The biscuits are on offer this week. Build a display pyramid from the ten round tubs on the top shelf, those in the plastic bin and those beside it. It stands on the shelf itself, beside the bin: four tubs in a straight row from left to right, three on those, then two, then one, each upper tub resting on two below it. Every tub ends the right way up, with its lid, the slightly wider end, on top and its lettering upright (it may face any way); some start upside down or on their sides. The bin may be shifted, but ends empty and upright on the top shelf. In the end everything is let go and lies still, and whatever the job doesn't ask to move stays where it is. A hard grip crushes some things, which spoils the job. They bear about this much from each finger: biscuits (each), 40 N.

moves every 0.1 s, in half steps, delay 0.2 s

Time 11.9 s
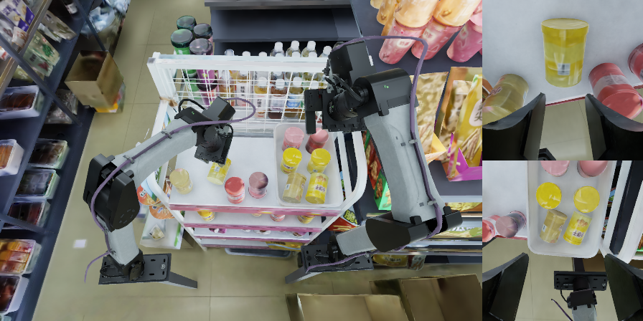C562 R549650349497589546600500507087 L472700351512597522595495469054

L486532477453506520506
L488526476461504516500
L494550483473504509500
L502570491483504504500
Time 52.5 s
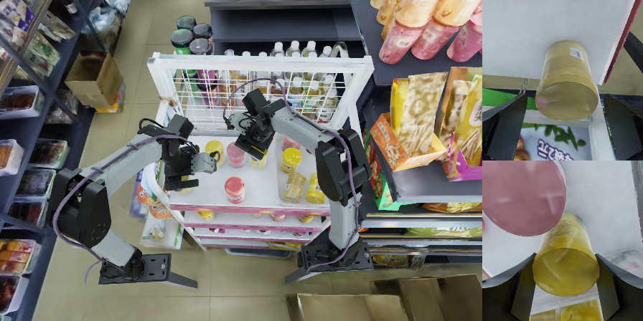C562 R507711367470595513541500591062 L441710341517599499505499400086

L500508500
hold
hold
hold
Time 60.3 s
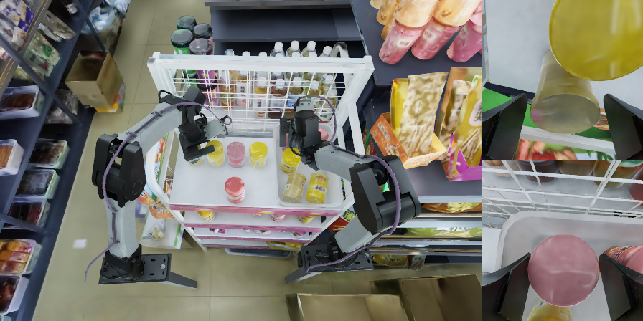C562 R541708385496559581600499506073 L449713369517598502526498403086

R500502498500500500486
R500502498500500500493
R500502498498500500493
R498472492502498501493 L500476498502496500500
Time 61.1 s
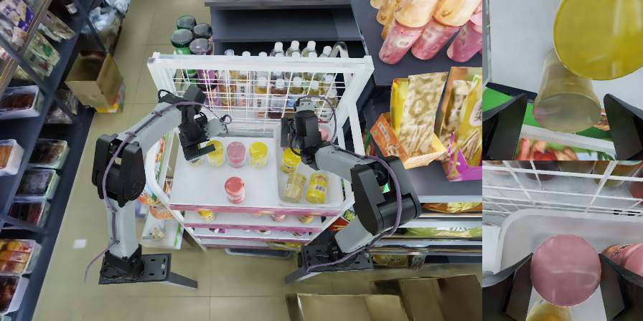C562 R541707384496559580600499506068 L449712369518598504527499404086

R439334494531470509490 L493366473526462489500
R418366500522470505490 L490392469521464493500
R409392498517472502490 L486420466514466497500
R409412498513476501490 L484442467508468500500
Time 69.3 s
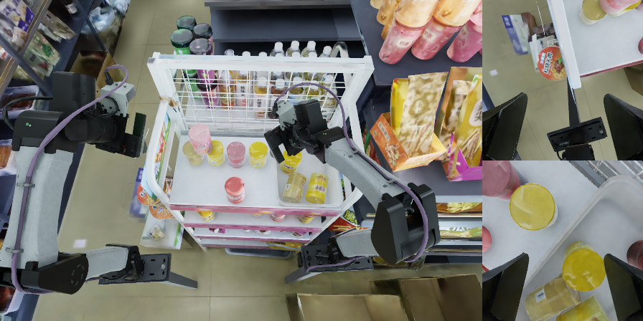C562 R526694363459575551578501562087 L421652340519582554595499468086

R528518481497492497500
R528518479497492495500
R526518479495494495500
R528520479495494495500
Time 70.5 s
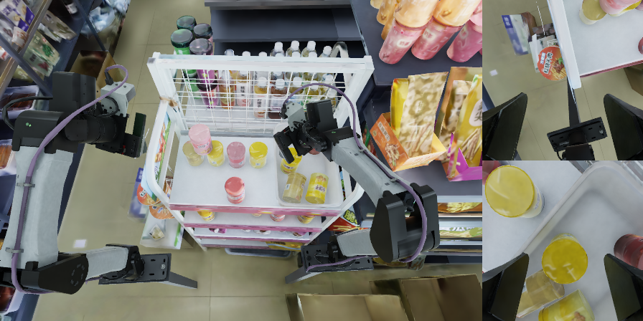C562 R533696364459576550576499565087 L421652340519582554595499468086

R505500488
R501494496
R500494500
hold
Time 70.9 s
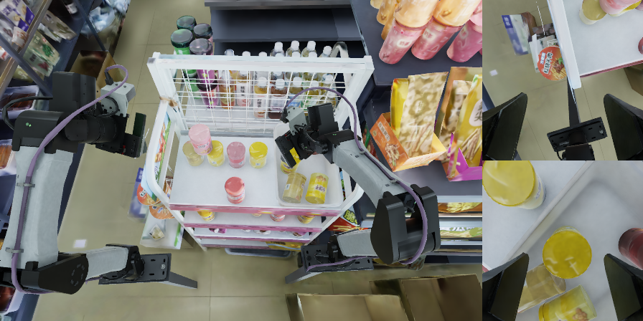C562 R535698362459578548575500566087 L421652340519582554595499468086

hold
hold
R496518509504500501500
R495536520509500502500
R494554524511500501500
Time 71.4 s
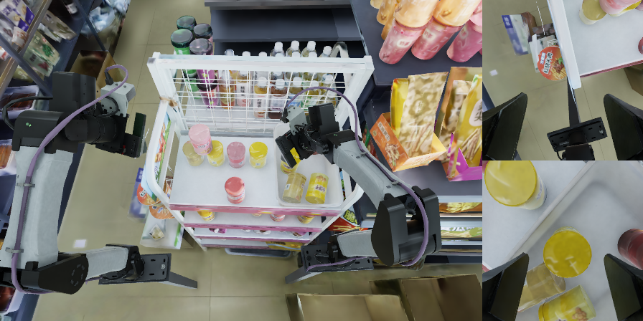C562 R535698361458577548575500566087 L421652340519582554595499468086

R491558531513500503500
R494556524506500501500
R497550513500500500500
R496528516
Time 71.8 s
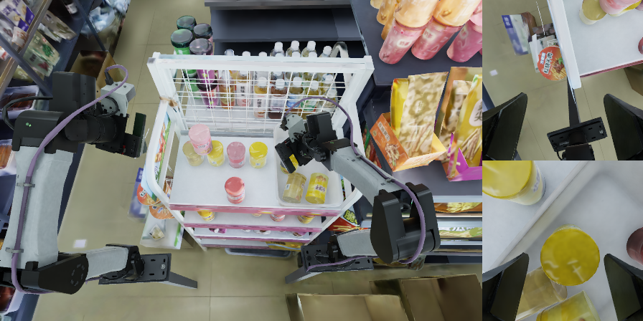C562 R535707360458578547575500566087 L421652340519582554595499468086

R496514516
R494508518
R494508518
R496508516
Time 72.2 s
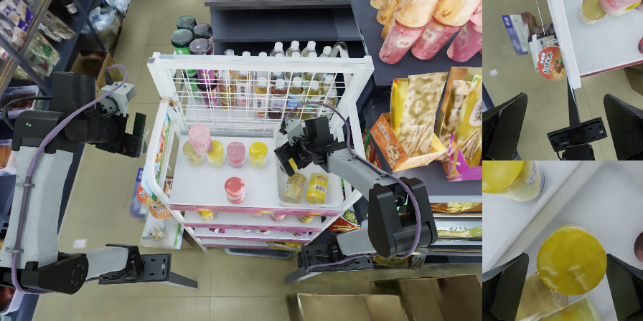C562 R535711360459578546575500566087 L421652340519582554595499468086

R495508514
R497506511502502500493
R498504509502502500493
R498502507502500500486
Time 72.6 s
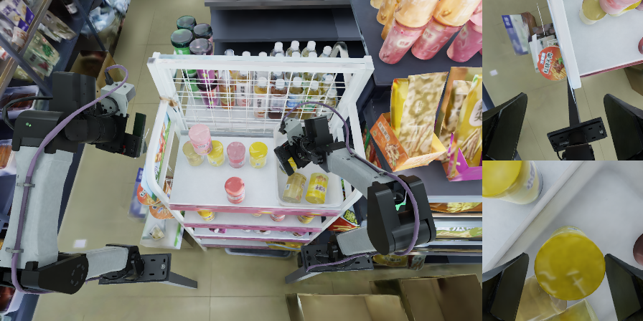C562 R535711361458578547575500566086 L421652340519582554595499468086

R499500502502502500486
R500500500500502500486
R502500500500502500486
R502500500500502500486
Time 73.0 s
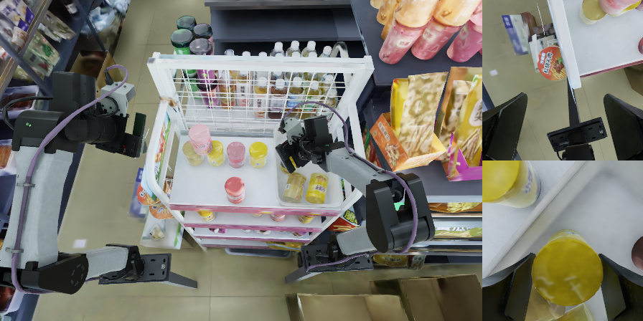C562 R534712362458577548575500566067 L421652340519582554595499468086

R501500498500502498486
R501500498500500498493
R504500499500502498493
R506472499500502500493
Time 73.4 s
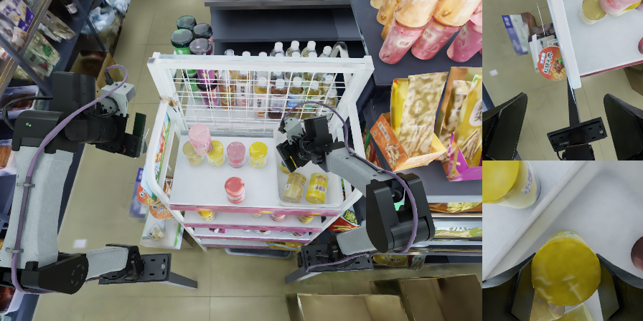C562 R534712362458577548575499566061 L421652340519582554595499468086

R508442500
R506398509506500501490
R501356522513500503490
R480338538521498503490
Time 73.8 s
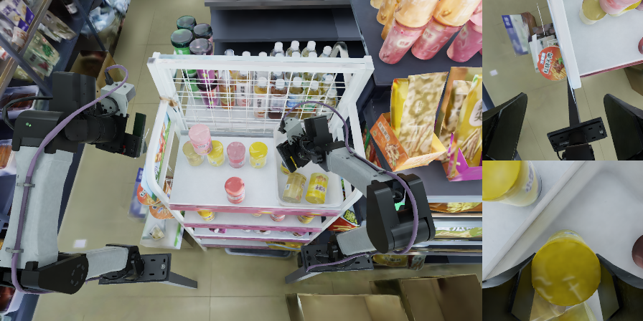C562 R535710361458578547575500566061 L421652340519582554595499468086

R462346538521496503490
R442394525513496501490
R425432512506494501490
R418462510502496500490
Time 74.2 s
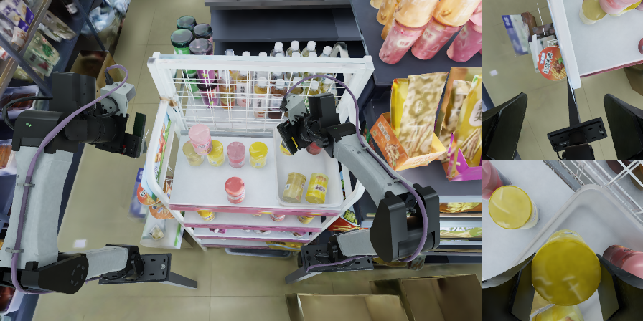C562 R531688369456571556574494566061 L421652340519582554595499468086

R443480510
R441480512502502500490
R433474514504500501490
R415470515504498501490
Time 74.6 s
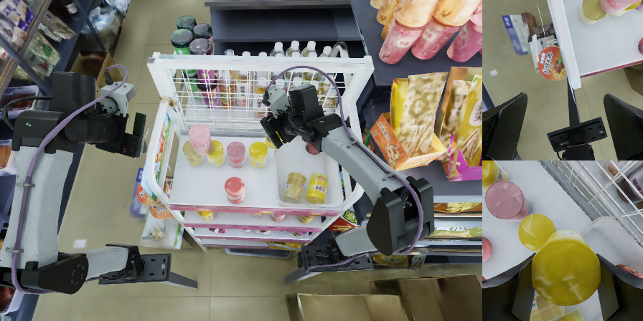C562 R519683370454570555571492570061 L421652340519582554595499468086

R430470515
R432472515502498501490
R429474513500496500490
R412476511498492500490
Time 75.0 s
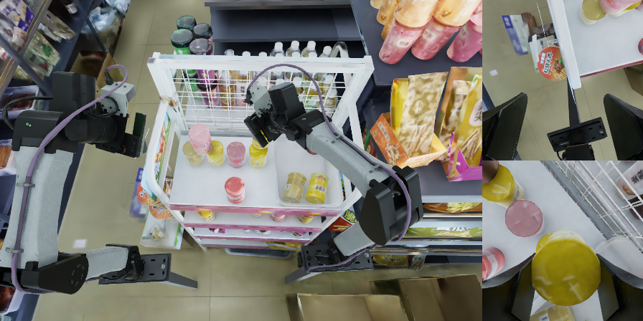C562 R507682371452570553568492572061 L421652340519582554595499468086

R429482503496492499490
R434490498491492498490
R431494494486490495490
R422498492486488495490
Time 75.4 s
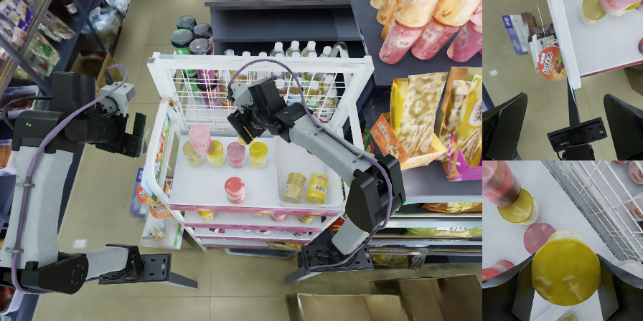C562 R495681373449571550564493576061 L421652340519582554595499468086

R434500490486488495490
R454514482486492495490
R469518481489494497490
R472522480491494498490
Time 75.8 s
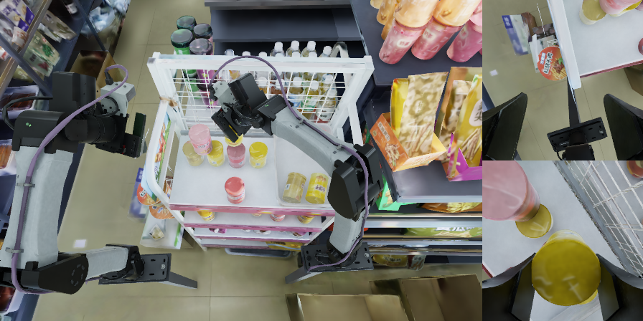C562 R484682373449574543560495580061 L421652340519582554595499468086

R471518482492494500490
R471516484494496499490
R474514488494496499490
R475510490494496501490
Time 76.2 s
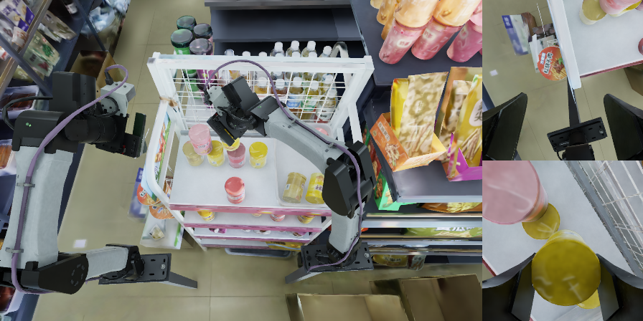C562 R482686371450577540558496581061 L421652340519582554595499468086

R475508492496496501490
R475506492497496503490
R473504492497496503490
R476500494
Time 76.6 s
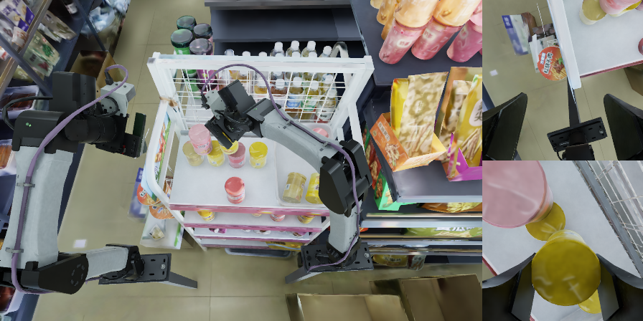C562 R480689370450578537557497582061 L421652340519582554595499468086

R479498497
R481496498
R481496498
R481496498
R481496498
R483496498
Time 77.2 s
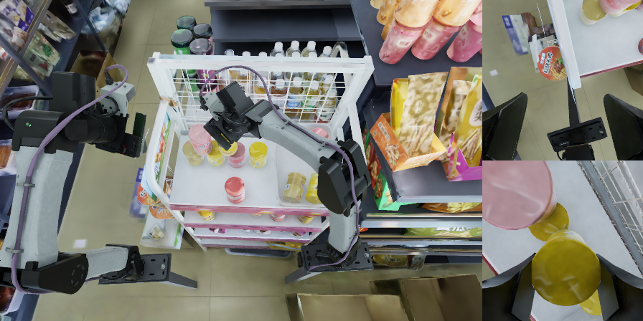C562 R479690369450579537557498582061 L421652340519582554595499468086

R489496497
R493496496
R497496497
R498496499
